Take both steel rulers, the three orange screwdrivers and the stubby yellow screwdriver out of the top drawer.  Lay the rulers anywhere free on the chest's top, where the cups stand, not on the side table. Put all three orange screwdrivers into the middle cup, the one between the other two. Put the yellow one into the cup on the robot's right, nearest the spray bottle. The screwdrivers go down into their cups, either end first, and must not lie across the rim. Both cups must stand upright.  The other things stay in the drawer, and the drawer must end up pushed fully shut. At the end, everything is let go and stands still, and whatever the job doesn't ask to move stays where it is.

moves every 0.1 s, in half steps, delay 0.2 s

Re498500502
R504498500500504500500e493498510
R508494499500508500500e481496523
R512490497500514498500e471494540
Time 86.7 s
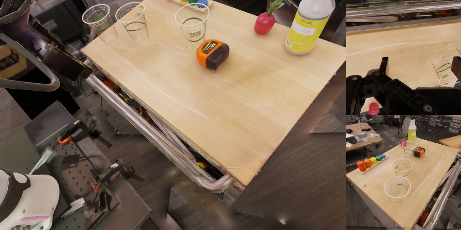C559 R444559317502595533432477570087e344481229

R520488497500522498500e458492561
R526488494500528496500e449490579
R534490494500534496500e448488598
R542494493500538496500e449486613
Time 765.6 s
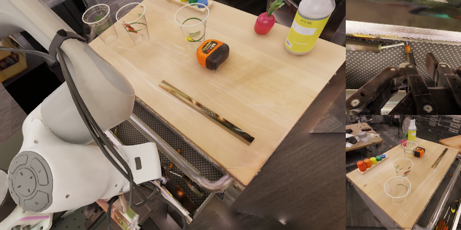C559 R465635289521594528421499561022e380507337

R522528505511480487500
R518522501507484490500
R516520497505488492500
R514520495503490492500
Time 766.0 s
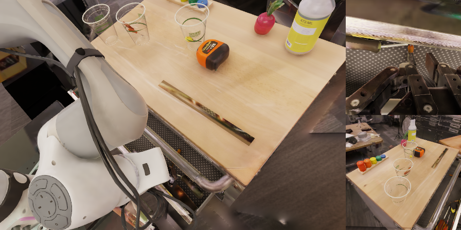C559 R467639291521591536416498554022e389508337

R512520495501492492500
R512522495501492492500
R512524493501494492500e519534511
R512518493502494494500e517530511
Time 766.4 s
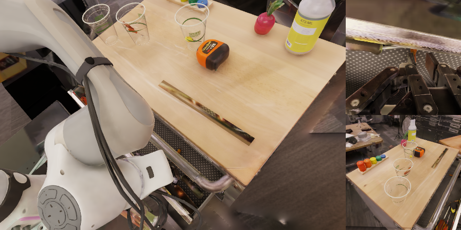C559 R468642291521590539414498551022e393510337

R509514491500496494500
R509508491500496494500
R508506493500496494500
R508506493500496494500
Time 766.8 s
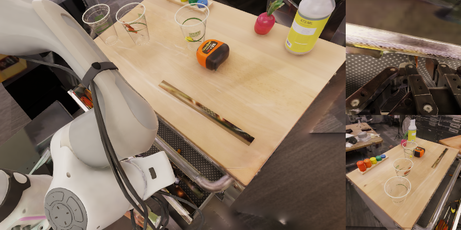C559 R468643291521590539413498550022e395511338

R505506492500496494500
R505506492
R503506492
R502504494
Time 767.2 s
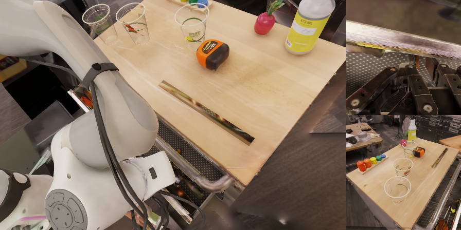C559 R469643291522589539413500549022e395512338

hold
hold
R500496504
R500496506
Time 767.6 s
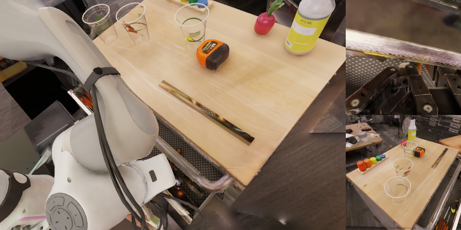C559 R469644290522589539412501548022e395515339

R500496504
R500496504
R498496504
R498496504
R498496504
R498496504
R498496504
R498496502
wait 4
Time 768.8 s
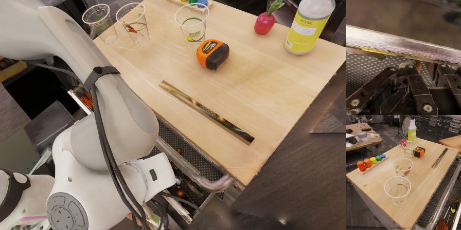C559 R469644291522589540412501548022e395515339

R498500496
R498500496
hold
hold
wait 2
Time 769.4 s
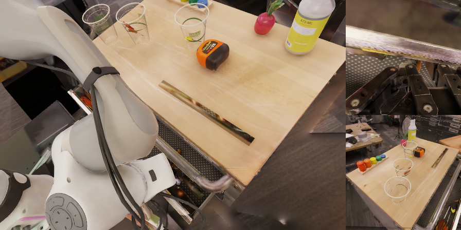C559 R469644290523589539412501548022e395514339

R500502498
R498504498
R498504498
R498504498
R498504500
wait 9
R504500500500500500478
R504500500500500500478
R504500500500500500481
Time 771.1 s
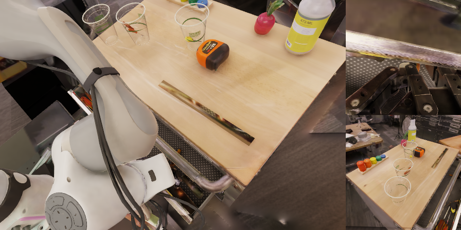C559 R469644290522589539412501548020e395514339

R504500500500500500491
R502500500500500500491
R502500500500500500491
hold
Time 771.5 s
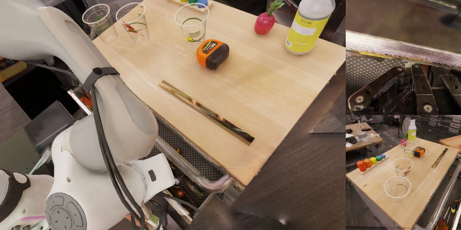C559 R469644290522589539412501548009e395514339

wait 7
R500498500
R500496500
R500494500
R500492500
R500492502500502500491
R498492504
R497492508500506500491
R495492510500508500491
R491492515502510500491
R489492519502512500491
R483494521502514500491
R479494523500514502491
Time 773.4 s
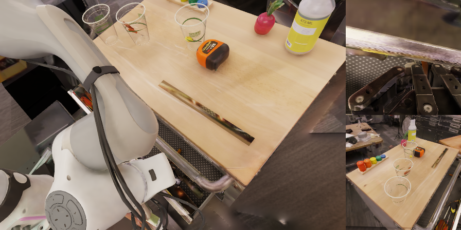C559 R470644290523589539413501549009e395513339

R475496524500516502491
R475496524500516502491
R475496522502516500491
R475496520502516500491
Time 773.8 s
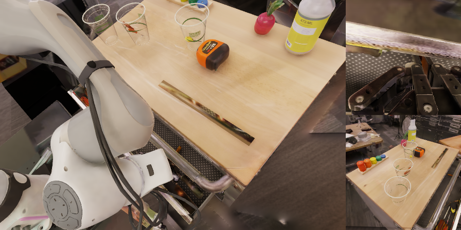C559 R469644293525589537415501553009e392512338

R477494520502516500491
R477494520502516500491e465474492
R477494520504516500491e467474490
R477494521504516500491
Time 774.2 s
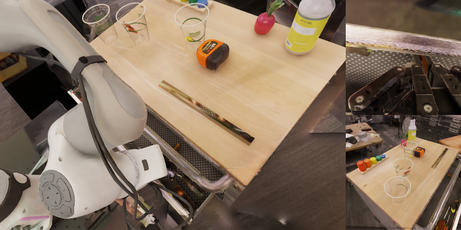C559 R468644295527589536418502557009e388510338

R477494520504516500491
R477494520504516502491
R479494515502512502491
R483494511502510502491
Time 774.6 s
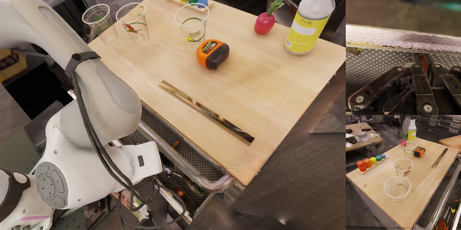C559 R467644298530588536421502562009e386507337

R484496505502508500491
R486496503502506500491
R486496501500506500491
R488496501
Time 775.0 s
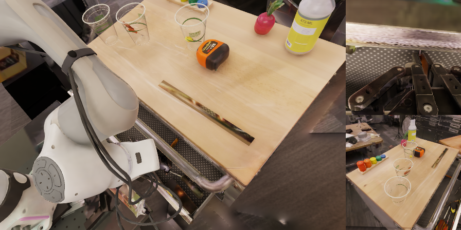C559 R466644299531588536423501564009e384506337

R488496503
R492498503
R496498500
hold
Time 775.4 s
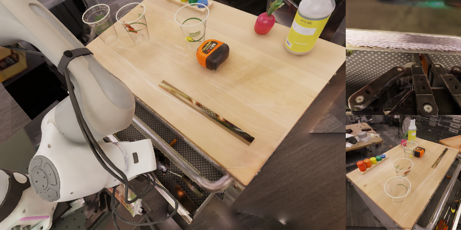C559 R464643299531588535424501565009e382506337

R504498498
R506498498
R506498498
R506498498
R504498498
hold
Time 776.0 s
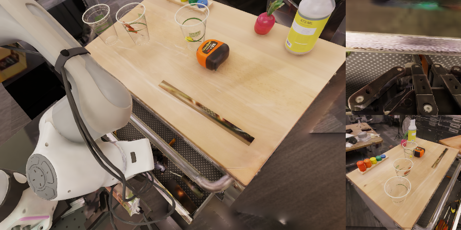C559 R464643300531588535424501565009e381506337

hold
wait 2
R498500504502500500491
R495500510504502498491
R493498514506504496491
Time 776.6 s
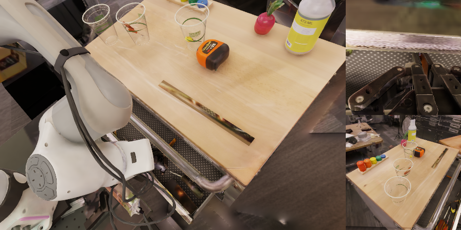C559 R464643299532588535425501566009e381505337

R489498521508504495491
R481500523508502495491
R478500525508502495491
R474500526506500496491
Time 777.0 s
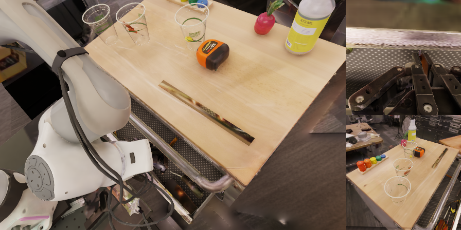C559 R465642301535587536427501568009e381505336

R474500526504498496491
R473500524
R473500522502496496491e487478487
R475500520e491476485
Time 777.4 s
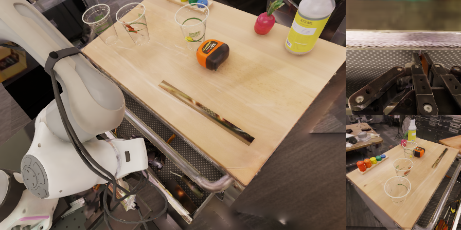C559 R463642303537585538428500569009e379504336

R475500520
R475500522
R473502522
R471502522
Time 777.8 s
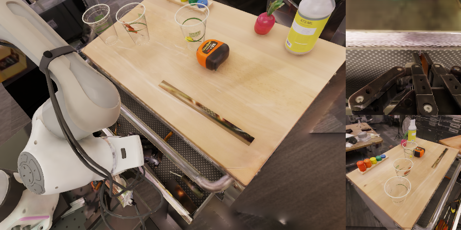C559 R461642305537584539428500569009e377502335

R471502520
R471502518e491478485
R473502518e493478484
R473502518
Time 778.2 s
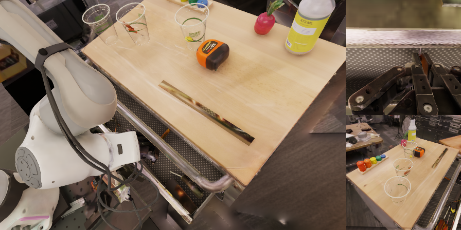C559 R459642308537584539428500569009e375500333

R473502520
R477502516
R477502516
R477502516
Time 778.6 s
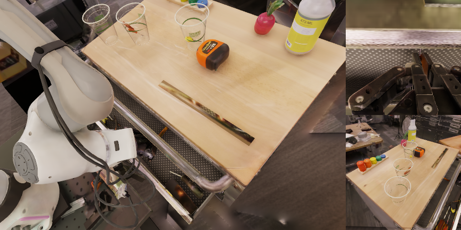C559 R457642310537584539428500570009e374498332

R479502511e501482486
R481502509e503484488
R484502507
R488502505
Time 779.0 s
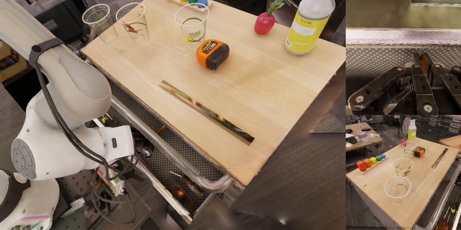C559 R456642311537584539428500569009e373497331

R488504505
R490504503
R492504503
R494502500
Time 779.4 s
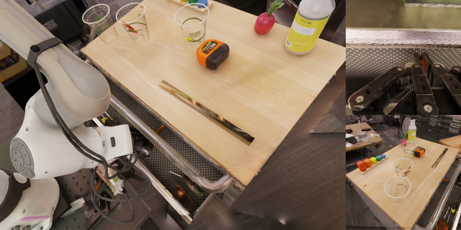C559 R455642312537584539428500569009e373496330

hold
hold
hold
hold
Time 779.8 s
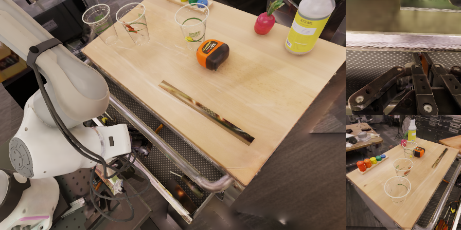C559 R454642312537584539427501568009e373495330

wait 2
R502502500502500500491
R504502502
R504504502
R504504504504500498491
R506504504
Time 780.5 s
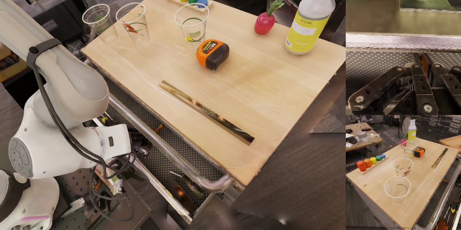C559 R454642312537584539427501568009e374495330

R506504506e516502501
R507504508e520502501
R508504507506498498491
R509506509506498498491
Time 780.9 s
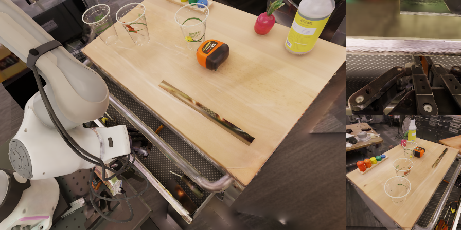C559 R454642312538584539427502569009e374495330

R509506509506498498491
R511506511506498498491
R511506511506498498491
R511504513506498498491e518504503
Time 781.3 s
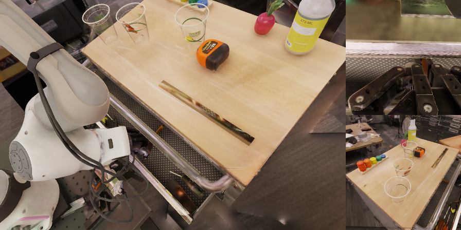C559 R454643312539583539427501569009e376495329

R511506513506496496491e520504503
R511504513504496498491
R511502513
R511502513
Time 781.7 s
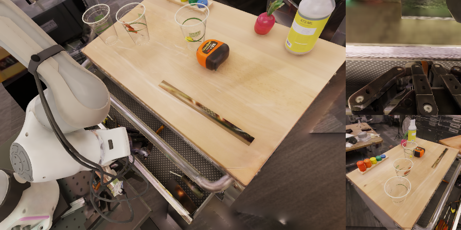C559 R454643312540583540427502569009e377495329

R507502512
R502502506
hold
hold
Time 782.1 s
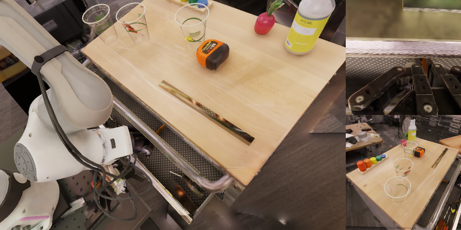C559 R455643313540582542427501568009e379494329

hold
hold
hold
hold
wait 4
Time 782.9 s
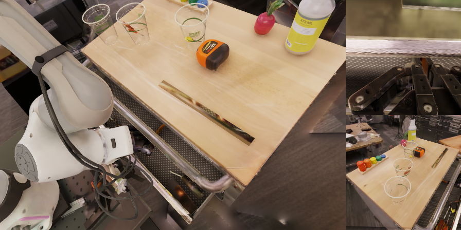C559 R455643314540582542426501568009e379494329

hold
hold
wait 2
R509498487502502500491
R519494479504504500491
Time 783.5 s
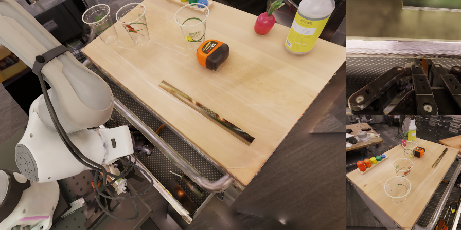C559 R455643313539582542426501567009e379495330

R526492468504506498491
R531488460506506498491
R533486460506506498491
R532484462506506498491
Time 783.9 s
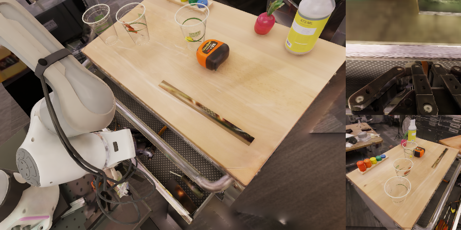C559 R457643311540582542426501568009e381496330

R534484464508504499491
R532486466508500499491e550502493
R534486466510498499491
R536486464510498497491
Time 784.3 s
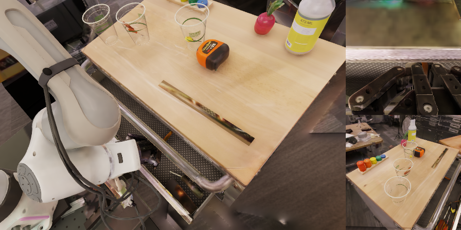C559 R461643305540581543427499569009e386498331

R540484465511498491491
R542482467511498487491
R538478469513498481491
R534474472512496475491
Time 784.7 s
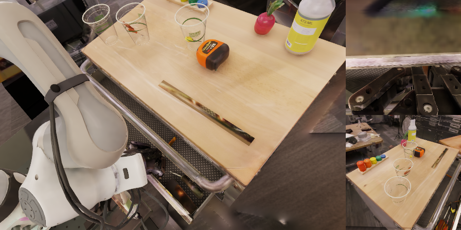C559 R465641299540578548427496568009e395500331

R525472476512486473491
R517468479512478469491
R507466482508472471491
R501464484505468478491e516556527
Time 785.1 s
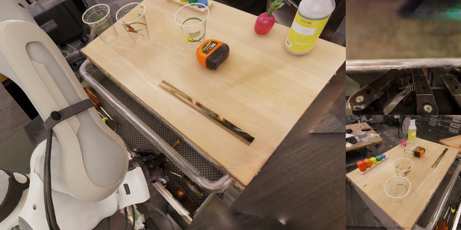C559 R468640296544572554424497565009e402503331

R493462490497466482491e482558539
R488464497489464487491
R480474505479464489491
R479480515475466490491e401552556
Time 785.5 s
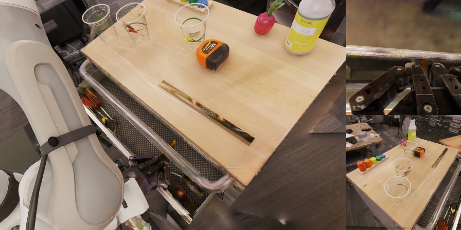C559 R467636294542566562416503554009e406509333

R477484520475468490491e391552555
R483488515481476489491
R485490509485478489491
R490490507487480489491e438556532
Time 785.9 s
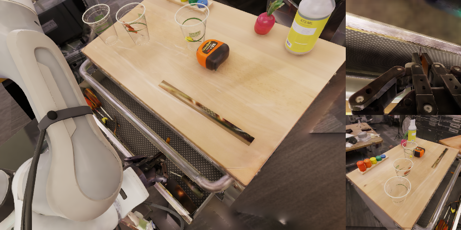C559 R464635295534571562409509540009e398516339

R492488507489478489491e442560530
R493486508489476487491
R497486508491482489491
R502484506495488488491e461534515
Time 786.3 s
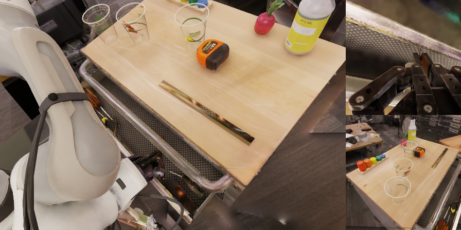C559 R461636296528575560405512529009e390522343

R506482506499492490491e472520508
R508480505501496490491
R510480505503498490491
R511480509503500490491
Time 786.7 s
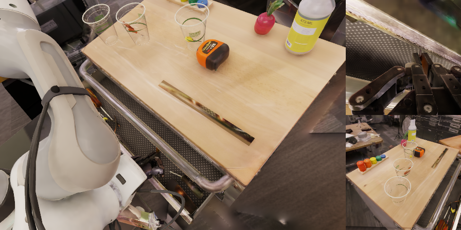C559 R459636296525577559404514523009e386528345

R509482509503500490491
R505486508502500494491
R500492506
R500496504
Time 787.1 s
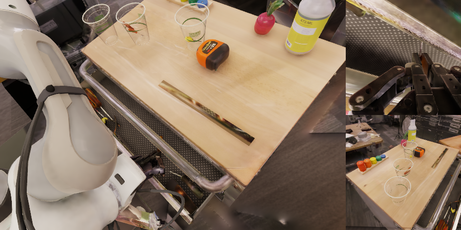C559 R461634296528576559404517523009e385528345

hold
hold
hold
R486504507498486502491
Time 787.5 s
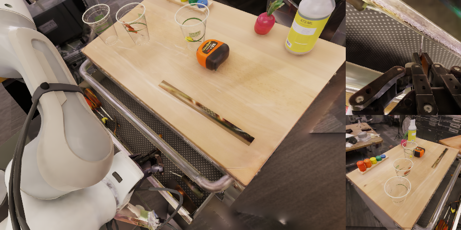C559 R461634297528575560404518522009e384528345

R471504512496470502491
R459504521496460502491e477574514
R459504521494454500491e465596516
R461504521492454497491
R463504520490454495491
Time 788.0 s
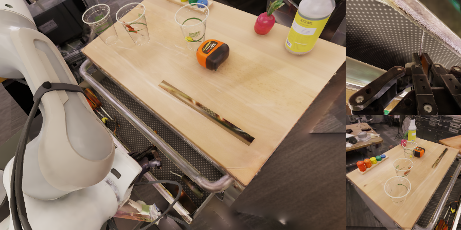C559 R458633301522573564403519512009e383530346

R467502514480456497491e426598507
R470498508470456500491e408594502
R471494492464464500491
R473490482462470502491
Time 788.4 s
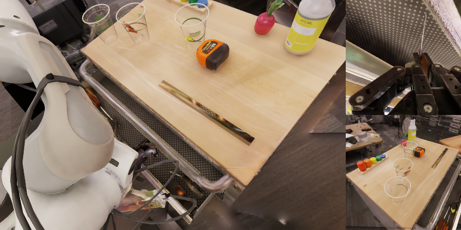C559 R453632305512574566403524492009e376539347

R476482463468488504491
R479474449476504506491
R486460443475514510491e464498494
R492446442471518512491e463482492
